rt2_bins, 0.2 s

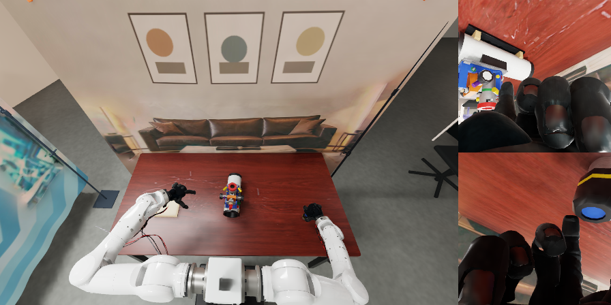R 416 -502 51, 3 17 -99, -99 12 -1, 47, tips -62 -126 167, -33 -178 166, -30 -151 102, -14 -149 95, -2 -130 70. L 412 254 246, -14 -40 -91, 94 -34 1, 73, tips -57 113 204, -34 196 198, -1 133 118, 2 131 100, 14 126 83. Camera -71 -30 1282, 63 4 -77, 4 -100 -2

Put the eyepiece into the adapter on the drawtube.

0 129 127 125 128 128 128 129 128 128 128 128 128 128 128 128 128 128 128 128 128 128 128 128 128 128 128 128 128 49 128 128 128 128 128 128 128 128 128 128 128 128 128 128 128
